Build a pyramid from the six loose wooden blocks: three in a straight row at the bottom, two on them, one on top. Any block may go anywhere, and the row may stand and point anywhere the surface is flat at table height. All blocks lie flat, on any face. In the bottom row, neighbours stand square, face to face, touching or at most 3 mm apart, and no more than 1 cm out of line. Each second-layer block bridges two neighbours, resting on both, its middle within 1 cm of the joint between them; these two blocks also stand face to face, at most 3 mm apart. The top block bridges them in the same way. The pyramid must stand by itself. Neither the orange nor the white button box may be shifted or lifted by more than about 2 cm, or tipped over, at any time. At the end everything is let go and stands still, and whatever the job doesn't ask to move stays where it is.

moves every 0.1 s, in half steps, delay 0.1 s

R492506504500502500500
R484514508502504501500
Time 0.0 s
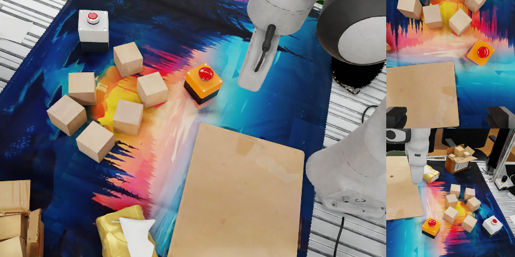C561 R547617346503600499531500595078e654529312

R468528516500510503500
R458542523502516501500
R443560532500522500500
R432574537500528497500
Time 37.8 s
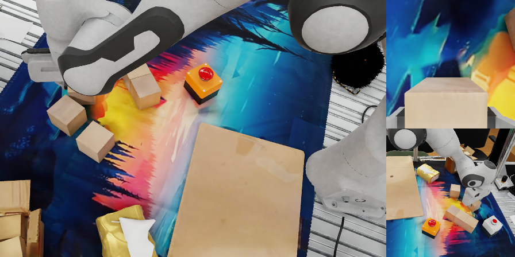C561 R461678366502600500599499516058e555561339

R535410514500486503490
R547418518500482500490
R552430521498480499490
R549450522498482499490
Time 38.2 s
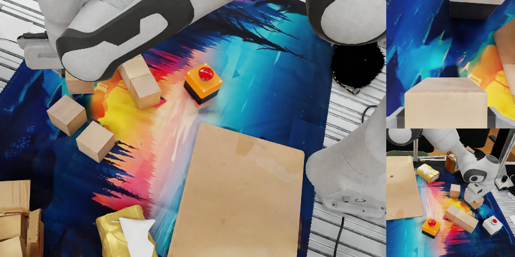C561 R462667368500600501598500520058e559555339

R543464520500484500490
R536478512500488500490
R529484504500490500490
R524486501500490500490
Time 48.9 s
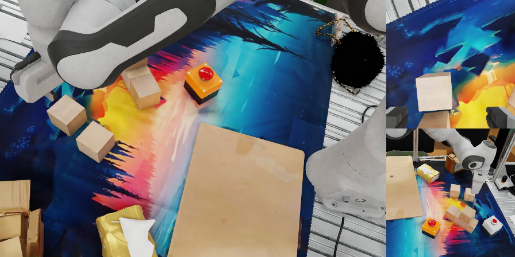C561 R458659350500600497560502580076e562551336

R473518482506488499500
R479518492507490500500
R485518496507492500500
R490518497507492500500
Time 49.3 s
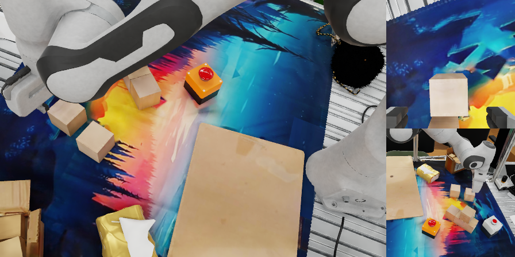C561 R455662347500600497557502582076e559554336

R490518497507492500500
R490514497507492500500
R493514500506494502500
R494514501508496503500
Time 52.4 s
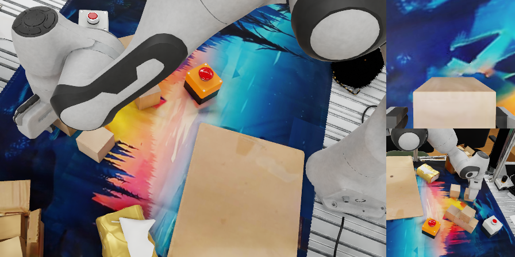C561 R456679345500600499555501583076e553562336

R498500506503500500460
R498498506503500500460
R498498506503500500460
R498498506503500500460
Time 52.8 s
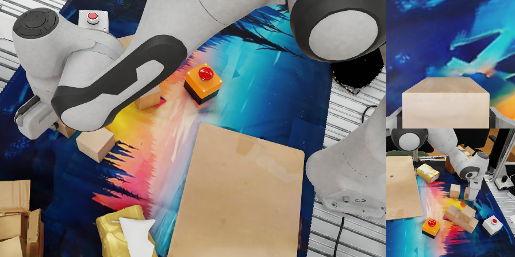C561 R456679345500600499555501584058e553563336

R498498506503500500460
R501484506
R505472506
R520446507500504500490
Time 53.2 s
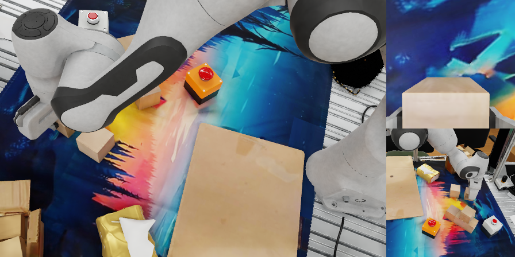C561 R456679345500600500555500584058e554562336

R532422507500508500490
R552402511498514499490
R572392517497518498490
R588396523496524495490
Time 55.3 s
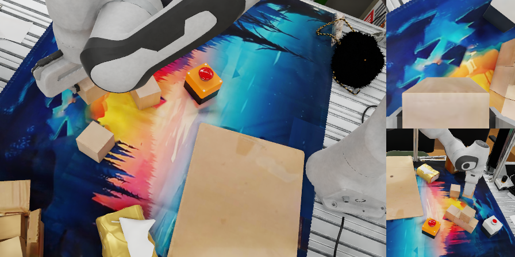C561 R470656355499600503572498569058e569543335

R522484491494502498490
R519488494
R512492497
R507498498
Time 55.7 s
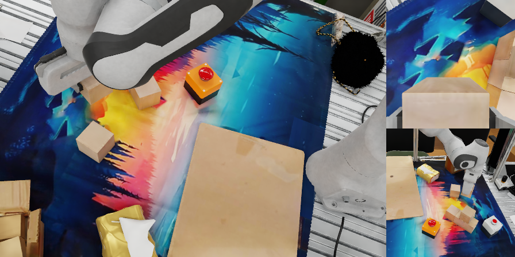C561 R472654354500600502573499568058e571542334

hold
hold
hold
hold
hold
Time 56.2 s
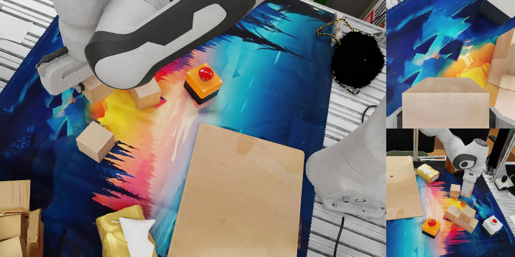C561 R473654354500600501573499568058e571541334

hold
hold
hold
hold
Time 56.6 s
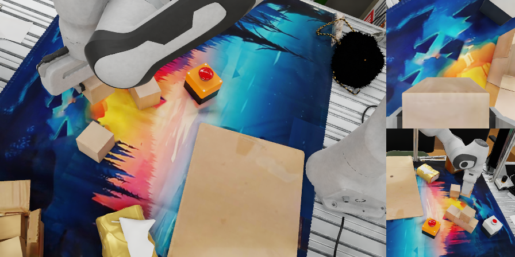C561 R473654354500600501573499569058e572541334

R506498505500502500490
R516494509500504500490
R536486519500510500490
R552476527500514500490
R571466536500520500490
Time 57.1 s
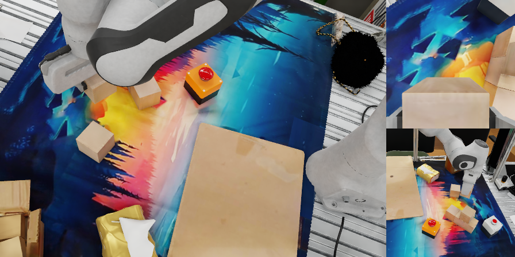C561 R475654355500600500574500567058e573540335

R584460541502524501490
R572464534502522501490
R575466534503526502490
R576468532503528502490
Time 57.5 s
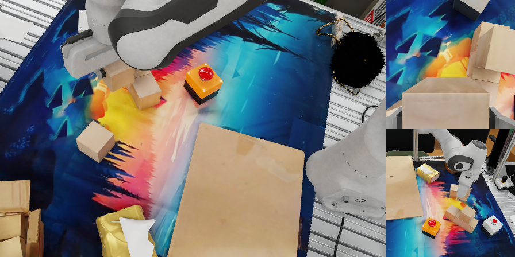C561 R484650361501600499579500561058e580535335

R576472535503528502490
R577474538503528502490
R560494533502522504490
R542512527502518504490
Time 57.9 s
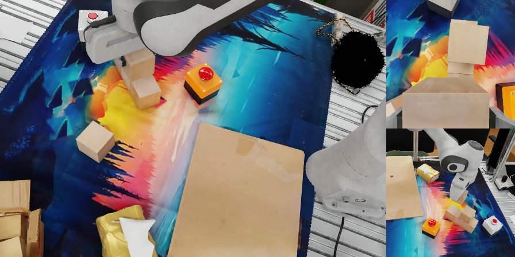C561 R496646367502600499586499552058e587531334

R517542520504514505490
R497562518504510505490
R488556513504508505490
R481562516503506502490
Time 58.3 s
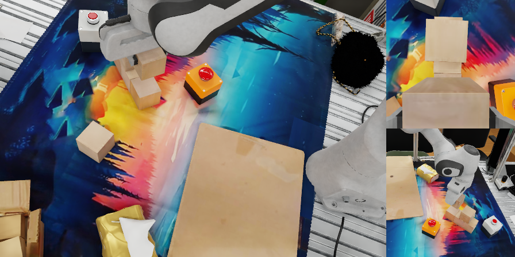C561 R500651369501600499587500549058e588531335

R480562517503506502490
R478560519503506502490
R477546518503506502490
R477540518503506502490
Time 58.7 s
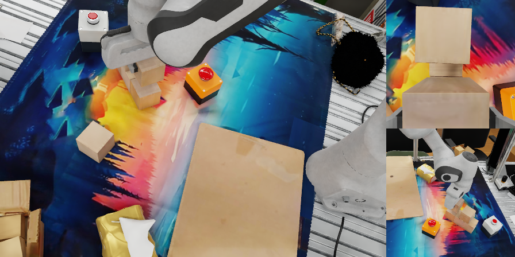C561 R500657370502600499587499549058e585533337

R476534519503504502490
R474532521504504505490
R474532521504504505490
R476530519504504505490
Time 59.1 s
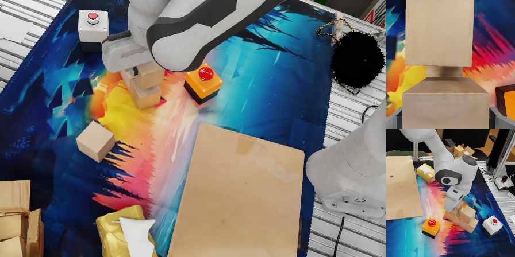C561 R500660370501600499588499548058e582534338

R476528522
R474526525
R472524527
R472520524
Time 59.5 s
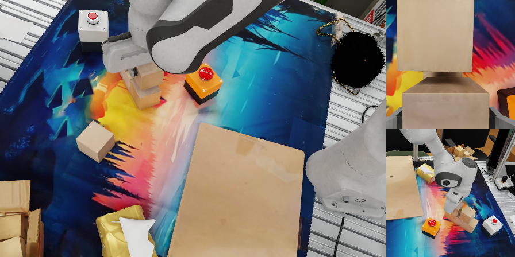C561 R500662372501600499588500547058e581535338

R473518520
R475516516
R476516515
R476516515
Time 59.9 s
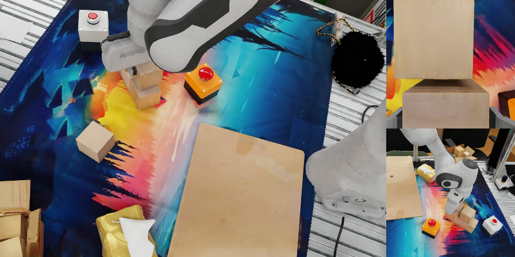C561 R500663372501600499588500547058e580536339

R476514515
R476514515
R478514513
R478516513
R478516513
R478516513
R478516513
R478514513
R480514513
R486512509
R489506504
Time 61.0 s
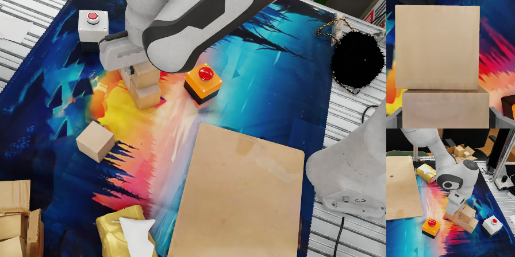C561 R498664374500600500589500546058e579537340

R490504503
R493502502
R494502501
R494502501
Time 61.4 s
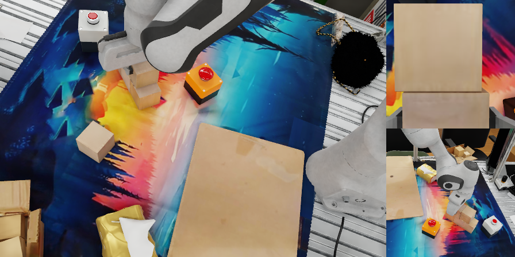C561 R497665374500600500589500546058e578537340

R494502501
R494502501
R494502501
R494502501
R496502502
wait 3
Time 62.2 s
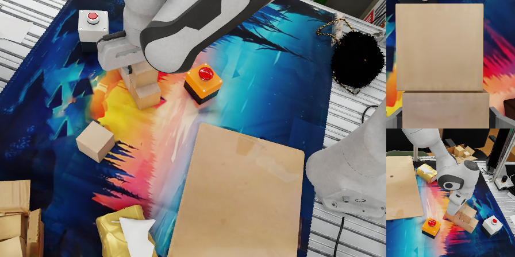C561 R497664374500600500589500546058e578537340

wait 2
R499502502
R499502502500500500521
R499502502500500500521
R500502500501500498520
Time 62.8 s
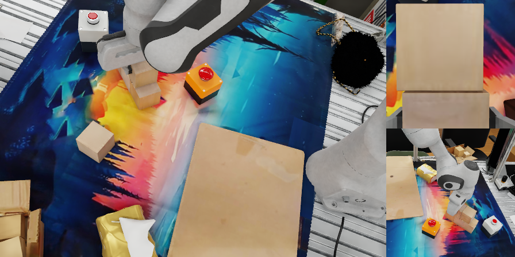C561 R497665374499600500589500547066e578537340

hold
hold
hold
R501496498
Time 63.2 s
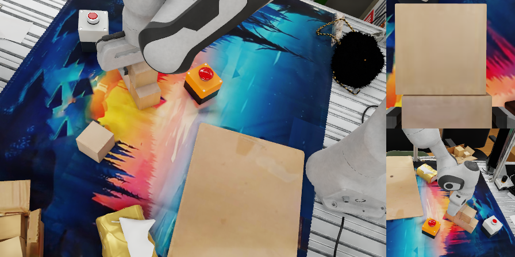C561 R496665374500600501588500547076e577538340

R503496500
R507482498
R510470497
R513446492498498499500
R517424490
R512408474500492497500
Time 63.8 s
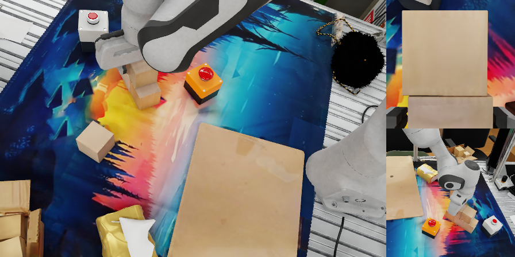C561 R495663375499600501588501547076e579537339

R506402459500486497500
R492418437500480497500
R483436420500474497500
R485458426501476496500
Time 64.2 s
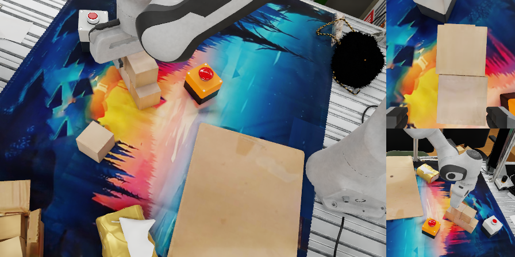C561 R493653370498600500585502552076e583534336

R481478426501474496500
R477488428502472494500
R471494428502470494500
R464506425504470495500
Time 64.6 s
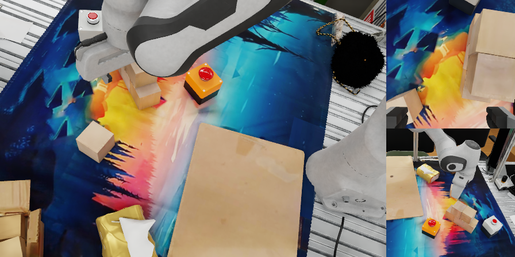C561 R488650357497600499578503562076e583533333

R457516428504468495500
R456526429505468494500
R454534431505468494500
R454536431505468494500
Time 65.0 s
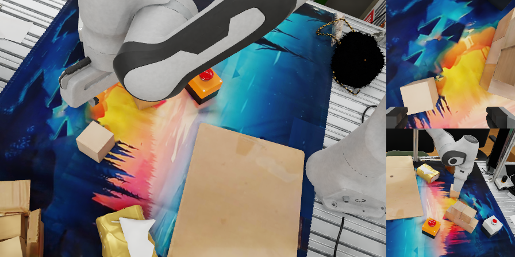C561 R481653343498600498567503574076e578536330

R465532444504474495500
R469532452505478496500
R475530464505480496500
R477526470506482499500
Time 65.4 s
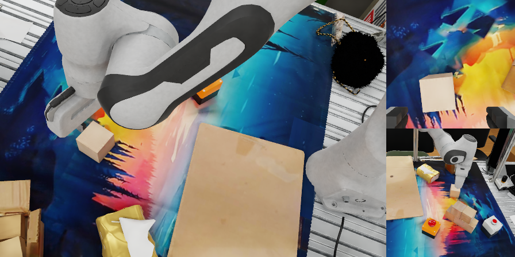C561 R476658334499600498558502581076e572540329

R483518482506486499500
R487518488506488499500
R490518493504490501500
R491518496504492501500
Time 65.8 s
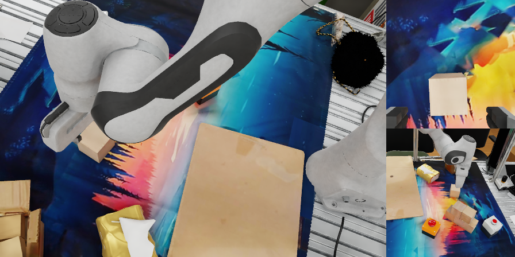C561 R474661331500600499554501584076e569542328

R492518497504492501500
R492514497504492501500
R494514498504494501500
R496514499504494501500
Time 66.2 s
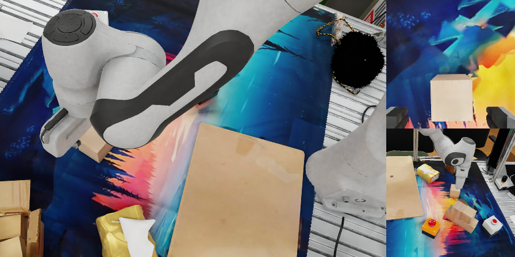C561 R473665330500600498553501585076e567544328

R496514502504496501500
R498508503
R498502503
R498498503
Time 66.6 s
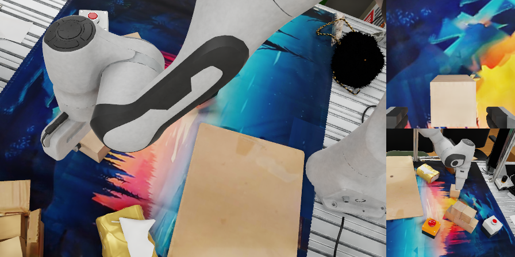C561 R473667330500600498552501585076e566545328

R498496503
R498496503
R499496502
hold
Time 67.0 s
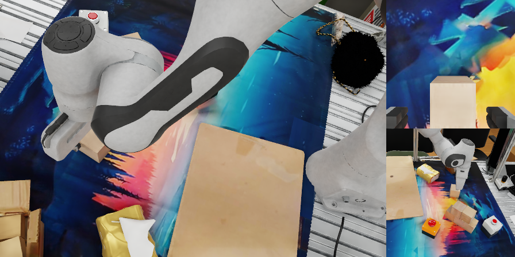C561 R473667330500600500551500586076e566545328

hold
hold
hold
hold
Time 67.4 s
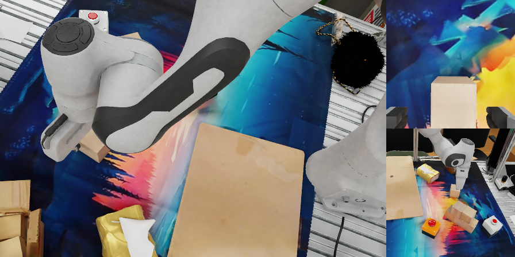C561 R472667330500600500550500586076e566545329

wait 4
R504508501
R507518500
R510534500
R510550500
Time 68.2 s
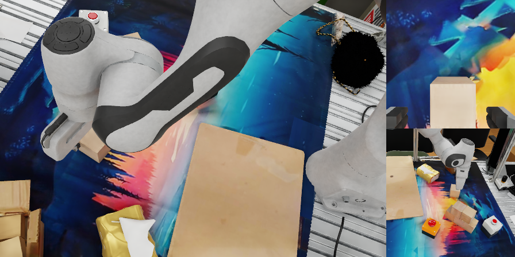C561 R472667330500600500551500586076e565546329

R510558500
R509562502
R506554502
R504544505
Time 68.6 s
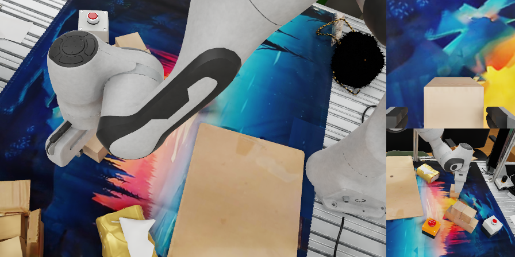C561 R473675329500600500551500586076e563548330

R501530506
R500520507
R498512506503500500460
R498508506503500500460
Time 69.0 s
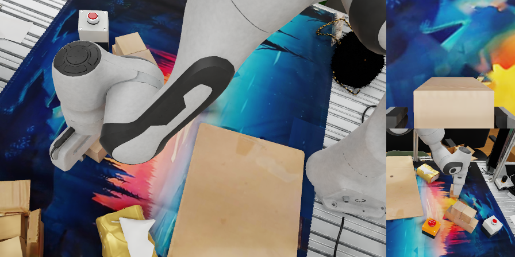C561 R474678329500600500551500586069e561550330

R496506505502500501460
R496506505500500500460
R496506505500500500460
R496506505500500500460
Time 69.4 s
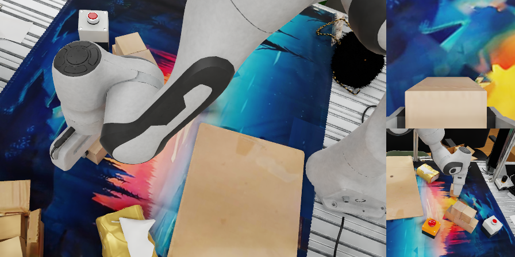C561 R474678329500600500551500586058e561550330

R500492503
R505478504
R511450506500504500490
R516424509500508500490
R523396520501514498490
R536376529500518497490
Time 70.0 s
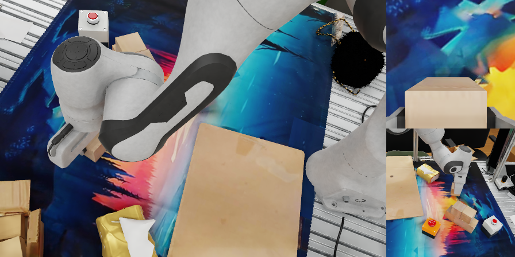C561 R473675330498600500552501585058e563548330

R543376542500524497490
R549384552498526496490
R548408553496526495490
R546428549495524496490
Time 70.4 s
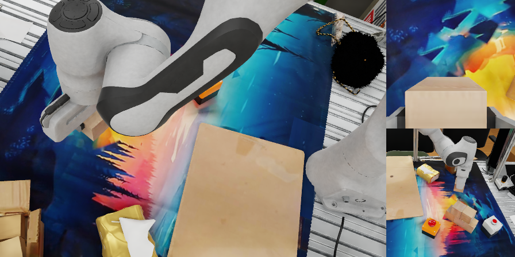C561 R474657339498600503562499579058e571541330

R536452535495518496490
R532470521495514496490
R527478510494512495490
R526484499492508497490
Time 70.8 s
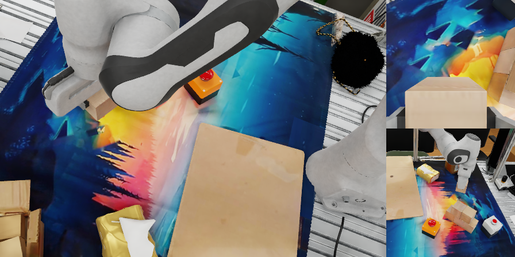C561 R476653345499600503567499574058e575538331

R522484494492506497490
R522484491494504498490
R522484491494504498490
R522482491494504498490
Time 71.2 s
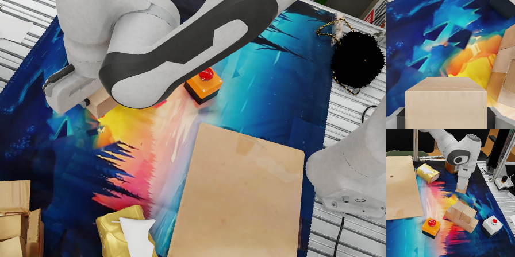C561 R476653345499600503568499573058e575538332

R522484491494504498490
R522484491494504498490
R522482491494504498490
R522482491494504498490
R522484491494504498490
R522484491494502498490
R522482491494502498490
R522484491494502498490
R526476499494504498490
R528470509492506497490
R537462528492512497490
R544456545492516497490
R550454563492520497490
R557456570492522497490
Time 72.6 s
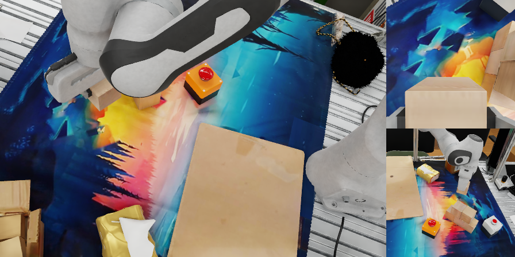C561 R477650351499600503572499570058e577537332

R554462555492520497490
R555466554492520497490
R555468554492522497490
R549472542491520498490
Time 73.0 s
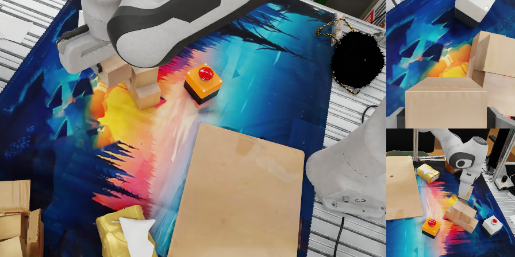C561 R482647363500600503578498562058e580535335

R550472547491522498490
R551474548493522500490
R545478534493518500490
R542482531491516498490
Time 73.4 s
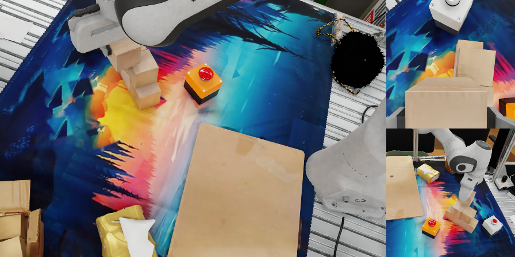C561 R487645374500600503584498554058e582534337

R539484524490514500490
R536486522490514500490
R530486510491510498490
R526494502493508500490
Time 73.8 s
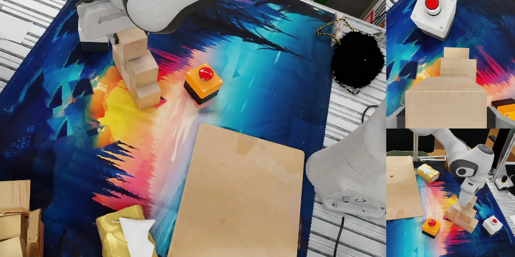C561 R490645380501600502587498549058e583534338

R522502494493506500490
R520506490492504501490
R518510493492504501490
R516508495492504501490
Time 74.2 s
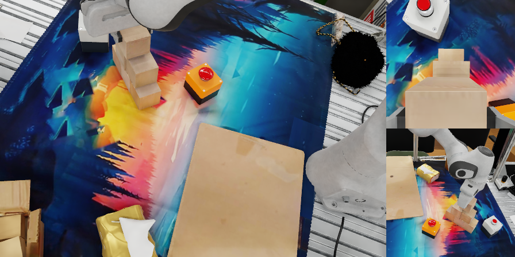C561 R491646381502600502588498548058e583534339

R512510494493504502490
R510514493493504502490
R507518490493502502490
R504516491493502502490
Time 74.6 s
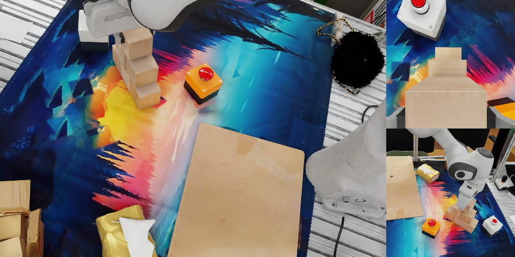C561 R492647381502600502588497547058e583534339

R504512491495502504490
R503508492495502504490
R503504492495502504490
R504502491495502504490
